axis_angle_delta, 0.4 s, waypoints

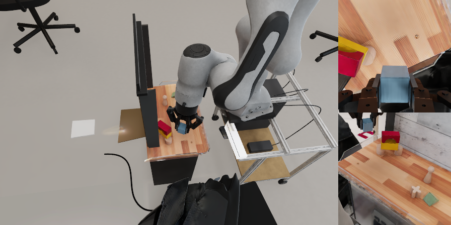R 286 139 135, 8 12 -99, -87 49 -1, 27. Camera 396 537 819, -8 -57 -82, -99 14 1

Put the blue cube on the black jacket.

position: -2.4 2.1 -5.4; rotation: -0.02 0.05 1.00 21.3; gripper: 0.0
